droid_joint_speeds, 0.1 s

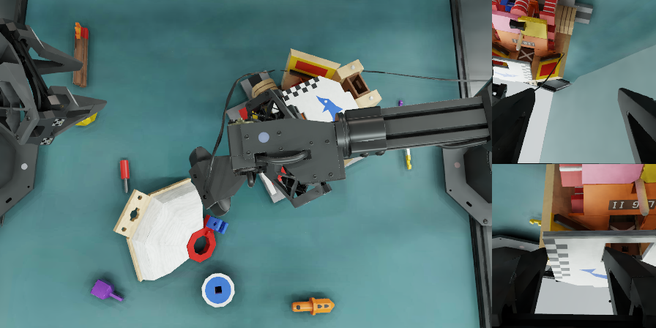R joints 6 24 -17 -11 109 -22, -3 -95 173, 20 -46 -87, 91 41 -1, 43. L joints -1 -43 36 18 61 138, 47 206 280, 23 -58 -78, 83 54 -15, 62. Camera -158 14 784, 21 -3 -98, 0 -100 3

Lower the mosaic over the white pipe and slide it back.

[-0.04, 0.07, 0.02, -0.03, -0.10, -0.13, 1.00, 0.00, 0.00, 0.00, 0.00, 0.00, 0.00, 0.15]
